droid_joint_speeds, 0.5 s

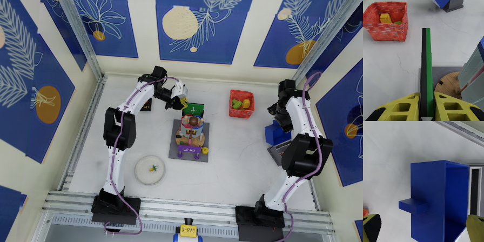R joints -7 111 99 -65 18 54, 407 -413 145, 16 -34 -93, -90 -44 1, 80. L joints -15 129 116 -56 58 66, 444 39 174, -4 -86 -51, -100 4 1, 10. Camera -119 40 946, 52 2 -85, 7 -100 2

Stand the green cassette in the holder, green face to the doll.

[0.00, 0.01, -0.23, 0.28, 0.01, 0.00, 0.14, 0.00, -0.03, -0.03, 0.03, 0.03, -0.02, 0.75]
